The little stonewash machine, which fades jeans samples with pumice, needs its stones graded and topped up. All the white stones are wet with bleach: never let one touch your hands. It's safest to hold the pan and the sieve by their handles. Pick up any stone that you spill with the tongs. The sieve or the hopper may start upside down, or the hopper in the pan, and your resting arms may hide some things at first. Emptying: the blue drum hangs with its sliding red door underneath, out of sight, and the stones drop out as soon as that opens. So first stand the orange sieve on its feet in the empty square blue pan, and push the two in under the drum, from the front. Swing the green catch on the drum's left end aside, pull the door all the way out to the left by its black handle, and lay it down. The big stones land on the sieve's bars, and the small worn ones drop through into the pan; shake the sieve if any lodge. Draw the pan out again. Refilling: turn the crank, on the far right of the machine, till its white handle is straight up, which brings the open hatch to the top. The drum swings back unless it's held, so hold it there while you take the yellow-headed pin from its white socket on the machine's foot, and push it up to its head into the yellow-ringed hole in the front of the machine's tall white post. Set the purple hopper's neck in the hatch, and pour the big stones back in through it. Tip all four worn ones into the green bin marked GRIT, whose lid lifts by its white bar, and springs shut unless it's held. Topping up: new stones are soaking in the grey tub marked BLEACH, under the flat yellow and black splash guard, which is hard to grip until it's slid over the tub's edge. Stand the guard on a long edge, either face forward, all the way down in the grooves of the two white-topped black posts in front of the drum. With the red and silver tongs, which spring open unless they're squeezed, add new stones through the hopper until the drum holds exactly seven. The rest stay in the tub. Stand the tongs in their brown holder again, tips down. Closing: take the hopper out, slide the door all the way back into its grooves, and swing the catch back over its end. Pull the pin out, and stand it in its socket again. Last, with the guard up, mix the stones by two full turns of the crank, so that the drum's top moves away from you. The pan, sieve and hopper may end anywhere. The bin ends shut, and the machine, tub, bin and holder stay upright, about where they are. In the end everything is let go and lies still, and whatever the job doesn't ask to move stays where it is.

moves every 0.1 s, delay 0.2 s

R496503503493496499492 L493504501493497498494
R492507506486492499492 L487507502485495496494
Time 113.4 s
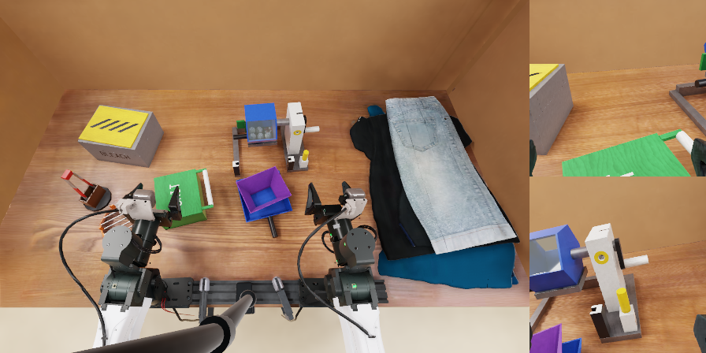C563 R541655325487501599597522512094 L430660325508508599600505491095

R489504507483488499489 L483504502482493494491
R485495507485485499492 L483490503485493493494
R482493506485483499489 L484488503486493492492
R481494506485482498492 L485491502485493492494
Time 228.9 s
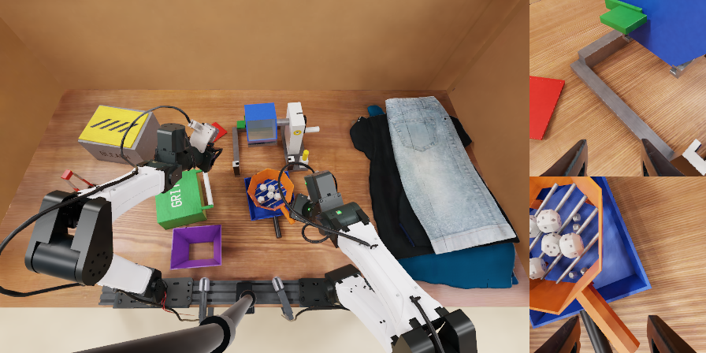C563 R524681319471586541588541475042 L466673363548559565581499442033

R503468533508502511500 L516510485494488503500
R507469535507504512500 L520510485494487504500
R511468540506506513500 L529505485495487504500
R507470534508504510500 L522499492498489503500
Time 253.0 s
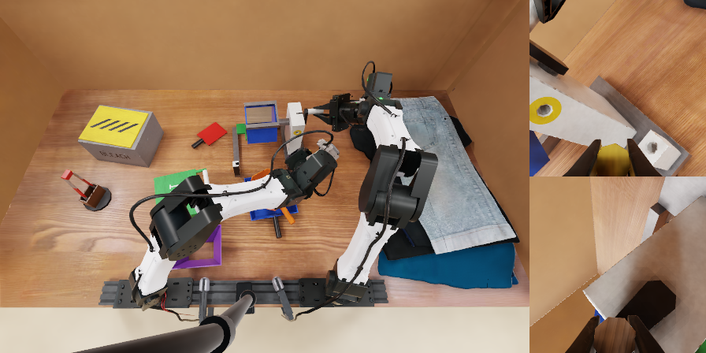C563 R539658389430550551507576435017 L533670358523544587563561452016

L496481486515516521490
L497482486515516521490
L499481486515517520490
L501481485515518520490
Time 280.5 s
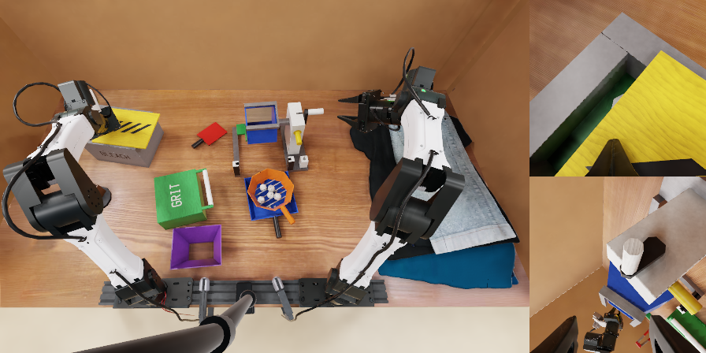C563 R553643378430548553507578438043 L371670386466575556586501551000

L500438514514511505500
L491428520510510504500
L483422524504507502500
L471440527498502500500
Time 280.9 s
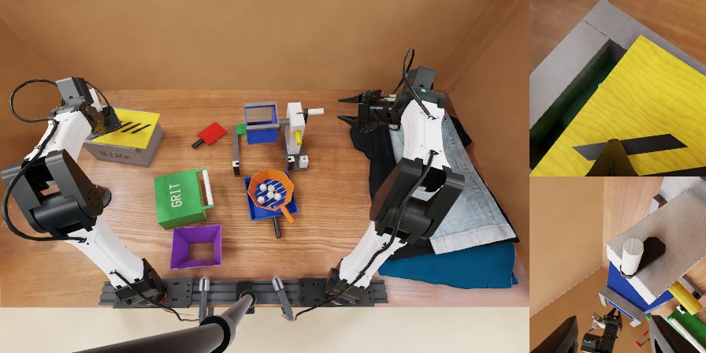C563 R553643378430548553507578438043 L375665385474579556590499544000

L465478524491499497500
L470512516491498497500
L476520513
L485512506502501502500
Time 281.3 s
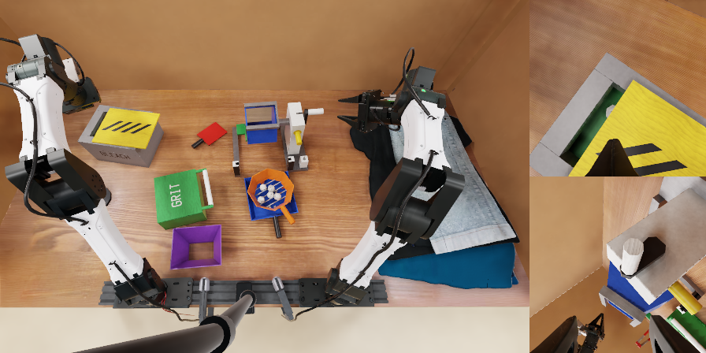C563 R553643378430548553507578438043 L369652390479586547590498544000

L488505504503501503500
L490502500
L489494500503501503500
L489490499504501503500
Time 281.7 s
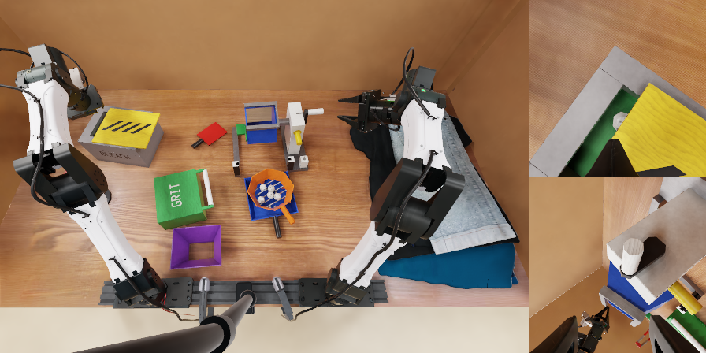C563 R553643378430548553507578438043 L367662391480587544590499543000

L489488500505500503500
L489489500504500503500
L490486501505500503500
L490482502506500504500
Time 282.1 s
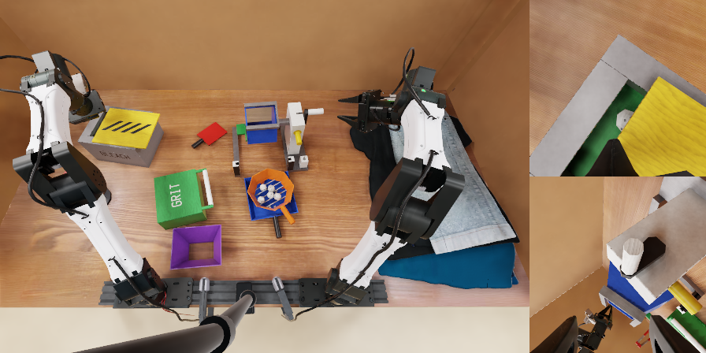C563 R553643378430548553507578438043 L367665390481588543590499543000

L490482502505500504500
L490479502505500504500
L490478502506500504500
L490477503506500504500
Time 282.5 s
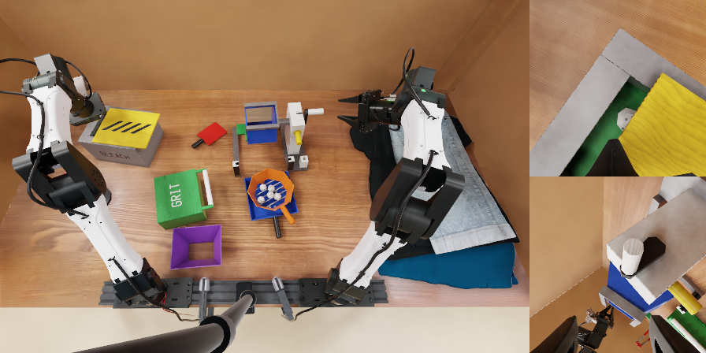C563 R553643378430548553507578438043 L367666390481588543590498543000

L490478502506500504500
L490478503506500504500
L490478502506500504500
L490478502506500504500
L490478502506500504500
L490478503506500504500
L490478503506500504500
L492480502505500504500
L493482503504500503500
L494483503504500503500
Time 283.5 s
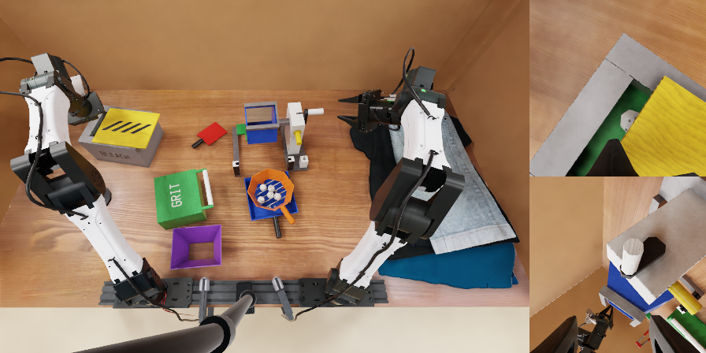C563 R553643378430548553507578438043 L366664390480588544590499543000

L494484503504500503500
L494483503504500503500
L494484503504500503500
L494483503504500503500
L494484503504500503500
L494483503504500503500
L494483503504500503500
L494484503504500503500
L494484503504500503500
L494484503504500503500
L494493503504500503500
L494501503504500503500
L495508500502500502500
L496512498
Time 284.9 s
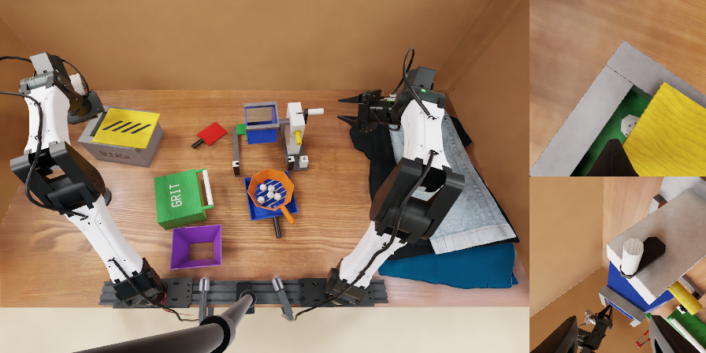C563 R553643378430548553507578438043 L365665391479586547591499542000

L496510499
L496506499
L496503499
L496501499
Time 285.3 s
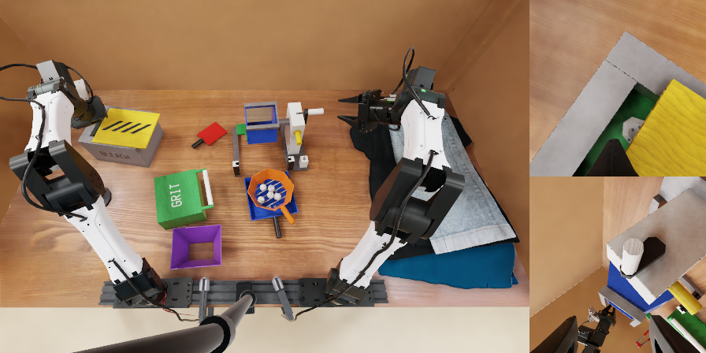C563 R553643378430548553507578438043 L365670391480586546591499542000

L496500500
L497502500
L497504500
L498503499
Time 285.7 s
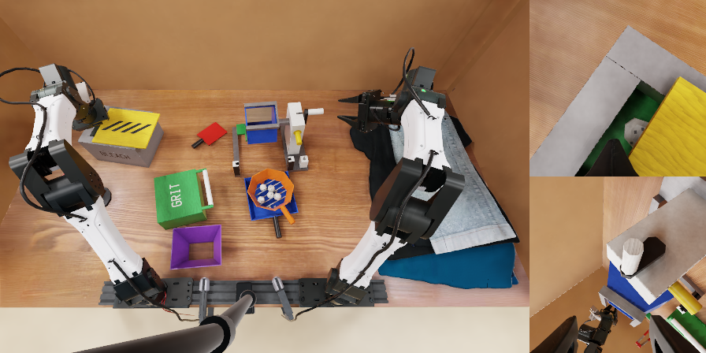C563 R553643378430548553507578438043 L365671391479586547590499543000

L498502499
L499501499
L499501499
L499501499
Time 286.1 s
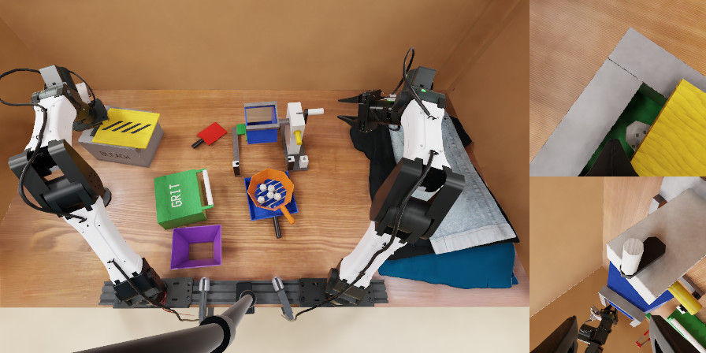C563 R553643378430548553507578438043 L364672391478585548591499542000

L499501499
L499501499
L499501499
L499501499
L499501499
L499501499
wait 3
L504503499
L509504498
L514505497
L515506497
L517507499
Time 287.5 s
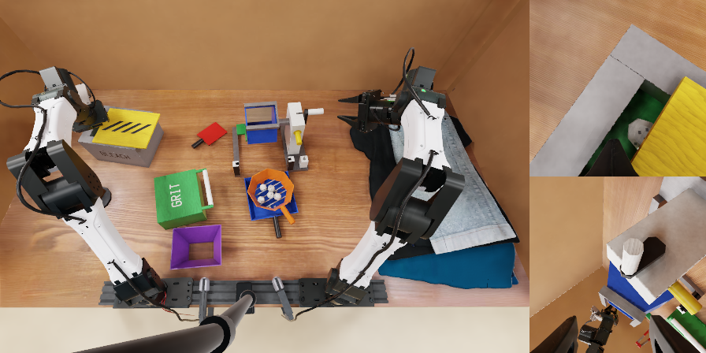C563 R553643378430548553507578438043 L365672389477585548590500543000

L516507501
L516508502
L517508502
L519508502
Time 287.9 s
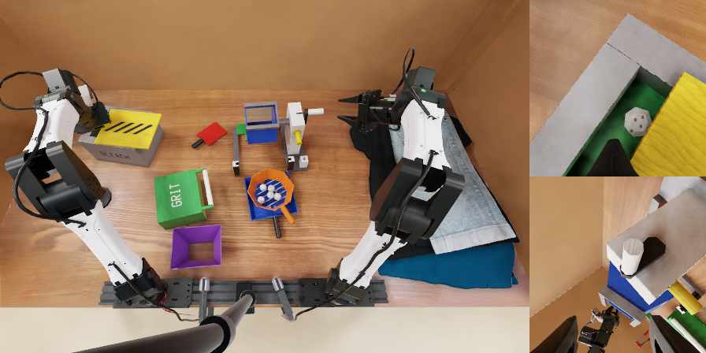C563 R553643378430548553507578438043 L366671388476584548590501543000

L521509502499501497500
L520509503499501497500
L517509503499501497500
L515509503499501497500
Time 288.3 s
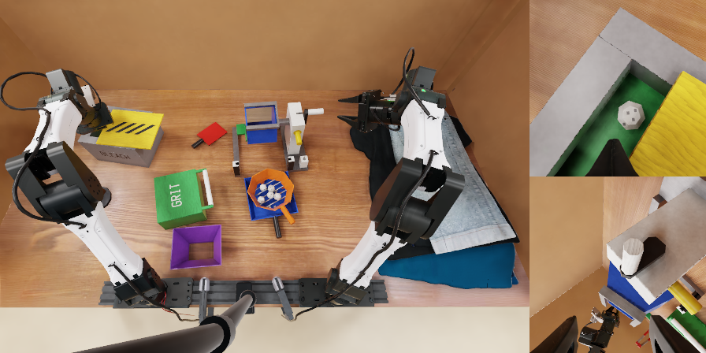C563 R553643378430548553507578438043 L368671388475584548590501544000

L514509504499501497500
L514509504498501497500
L514510504498501497500
L513509504499501497500
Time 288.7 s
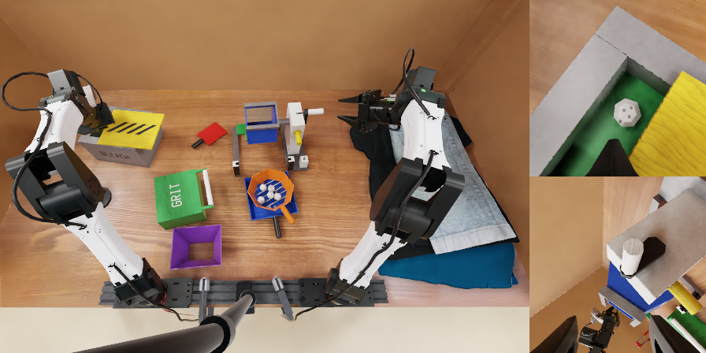C563 R553643378430548553507578438043 L369671388475584548590501544000

L513509504499501497500
L513510504498501497500
L513510504498501497500
L513509504499501497500
L513510504499501497500
L513510503498502497500
L513510504498502497500
L513510504498502497500
L513510504498502497500
L513509504498502497500
L513509504498502497500
L512509504499502497500
L512509504499502496500
L512509504499502496500
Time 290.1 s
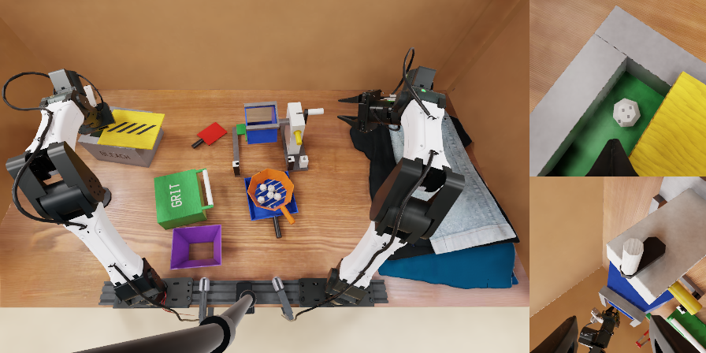C563 R553643378430548553507578438043 L369671388475584548590502544000

L512509504499502496500
L512509504499502496500
L512509503499502496500
L513509504499502496500
L512509503499502497500
L512509503498502497500
L511509503498502497500
L510509503499502497500
L510509503499501497500
L509494501500501496514
L509479499501500495505
L517475492508495493500
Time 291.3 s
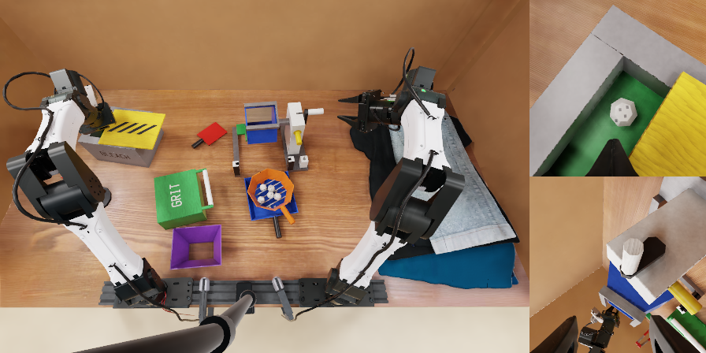C563 R553643378430548553507578438043 L369671388475584548590501545003

L521472487516490493500
L524472479520486492508
L525473476521484490508
L524479475520483489507
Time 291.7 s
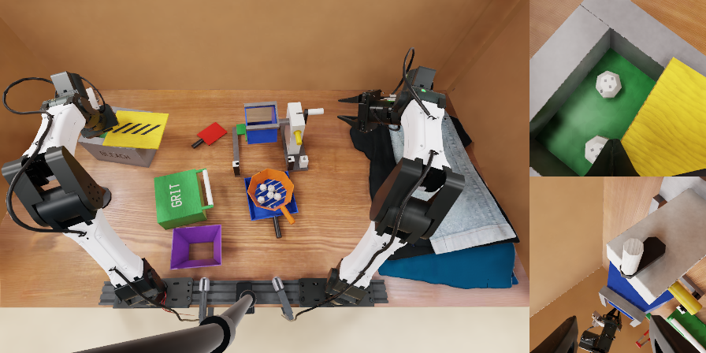C563 R553643378430548553507578438043 L377668382478582553587491549003

L523485475519482488500
L522487477519482488506
L521488478520481488500
L519489479520481489505
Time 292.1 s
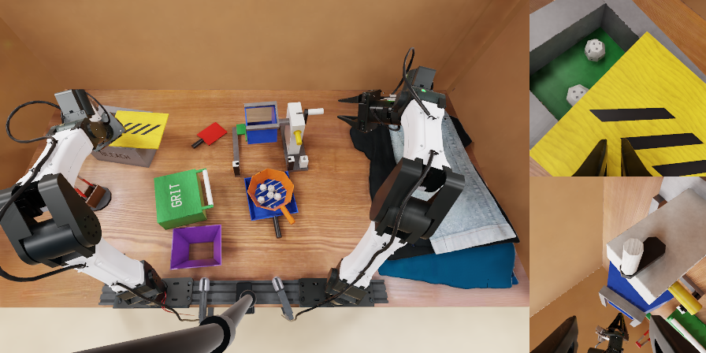C563 R553643378430548553507578438043 L386664373478572566577471558012

L518490479519480489500
L515491481518479489505
L514492482519479489500
L512493483519478489506
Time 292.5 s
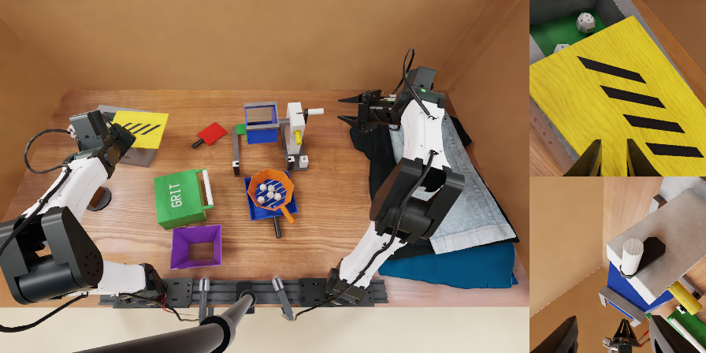C563 R553643378430548553507578438043 L396662366476561576563451560018

L511495483519478489500
L509496485519477489505
L508497485519477489500
L507498486519476489505
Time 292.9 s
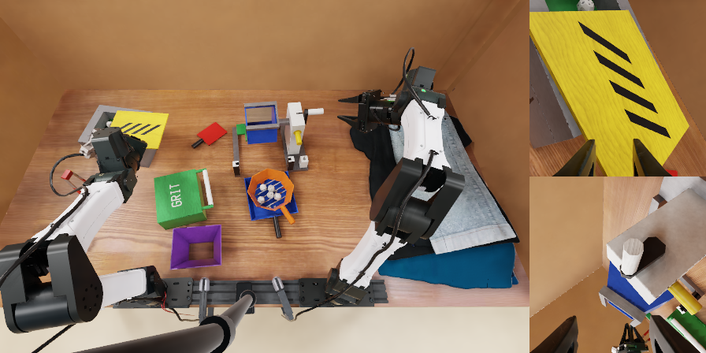C563 R553643378430548553507578438043 L405662361469547582546431557026

L506498487519476489500
L504499489519476489506
L503501489519476489500
L503505490519475489505
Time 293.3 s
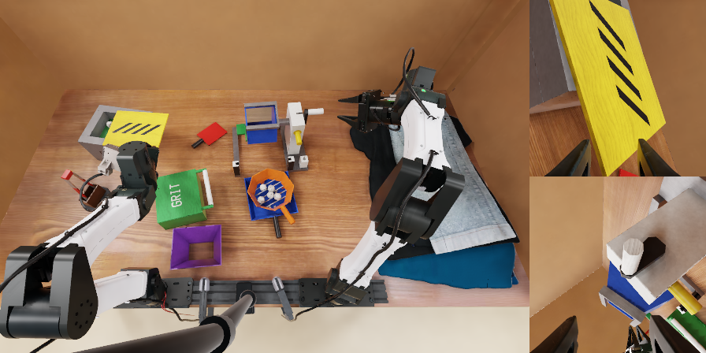C563 R553643378430548553507578438043 L411663358461537585530418549032

L503511491517475489500
L502512492517475489506
L502511493518475489500
L501512494518475489505
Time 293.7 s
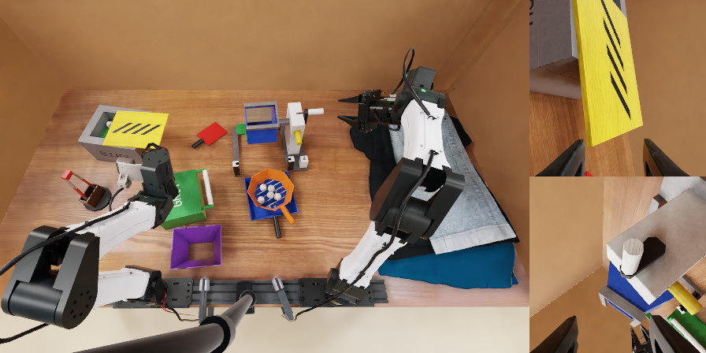C563 R553643378430548553507578438043 L418665357449525583510406534039

L501513495518476490500
L493507500516480492500
L487500505512484495500
L485495510509487497500
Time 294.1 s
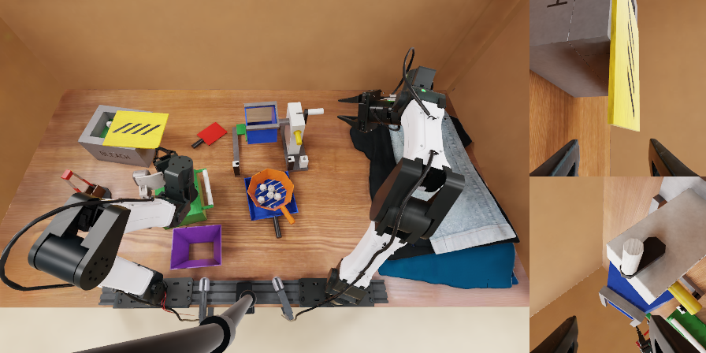C563 R553643378430548553507578438043 L420671356439520577497403523043

L487494512508490498500
L487495511507492498500
L487497510505493499500
L488497511505493499500
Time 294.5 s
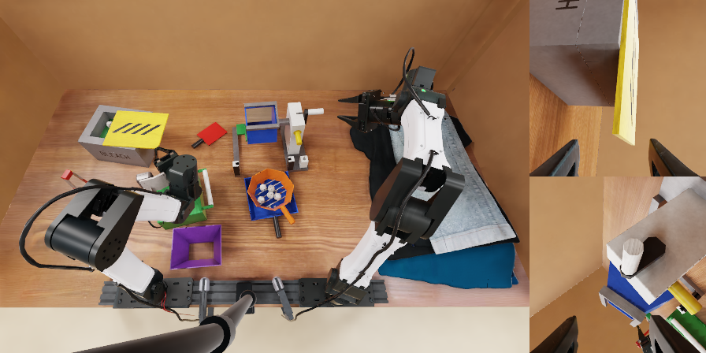C563 R553643378430548553507578438043 L418671358435517574493402516043

L489497512505493499500
L490496510504494499500
L492495507503495499500
L493495506503495499500
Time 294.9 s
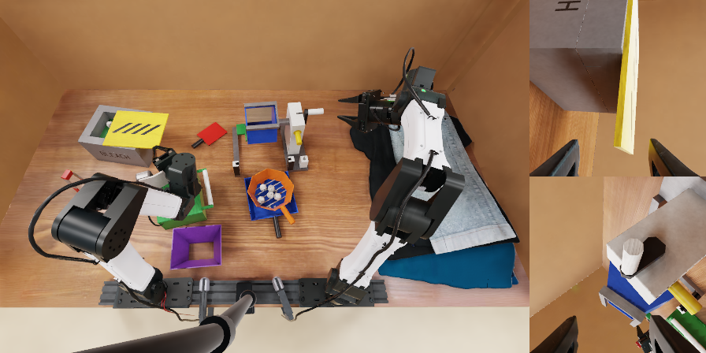C563 R553643378430548553507578438043 L417672360434516573492401514043

L494495506503496500500
L493494506503496500500
L493495505503496500500
L494496505502496500500
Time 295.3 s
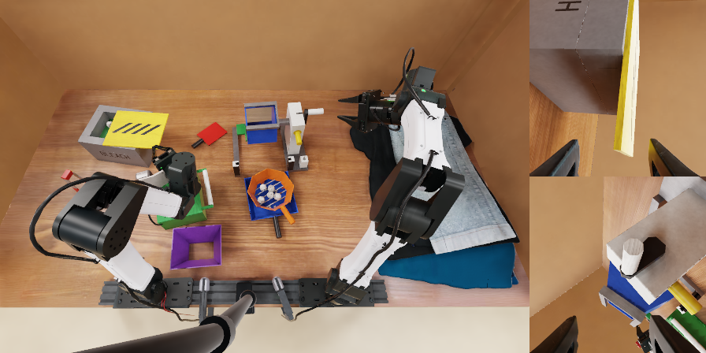C563 R553643378430548553507578438043 L417672361433516573491401513043

L494496505502496500500
L494496505502496500500
L494496505502496500500
L494496505502496500500
L494496505502496500500
L495497503502496500500
L496498501501497500500
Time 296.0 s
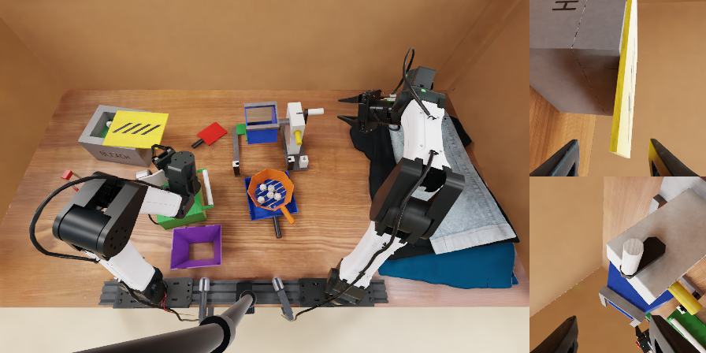C563 R553643378430548553507578438043 L416671362432515572490401512043

L497499500
L498499501
L498499501
hold
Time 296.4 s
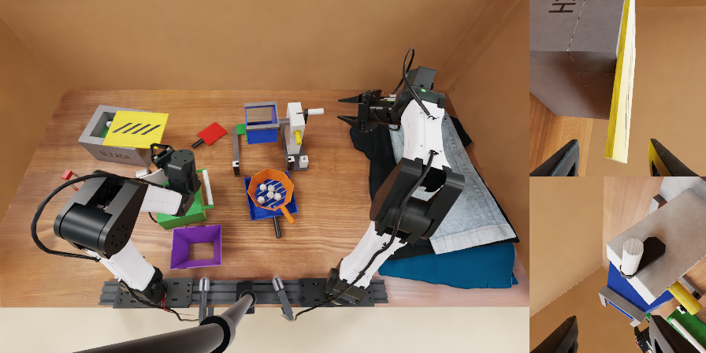C563 R553643378430548553507578438043 L415670362431515571490401511043

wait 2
L508497491499504499500
L516495484497508498500
L517492482498509497500
L518493484500511496500
L516500485497511496500
L509504492497509497500
